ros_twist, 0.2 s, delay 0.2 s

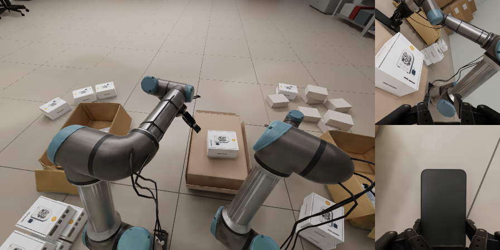R 564 -472 66, 0 0 -100, 29 -96 0, 76. L 449 24 355, -58 -71 -40, -57 0 82, 46. Camera -87 50 948, 69 3 -72, 6 -100 1

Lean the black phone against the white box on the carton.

right_twist: {linear: {x: -0.036, y: 0.016, z: 0.202}, angular: {x: 0.00, y: 0.00, z: 0.00}}
right_gripper: {position: 0.036}
left_twist: {linear: {x: 0.000, y: 0.000, z: 0.000}, angular: {x: 0.00, y: 0.00, z: 0.00}}
left_gripper: {position: 0.045}
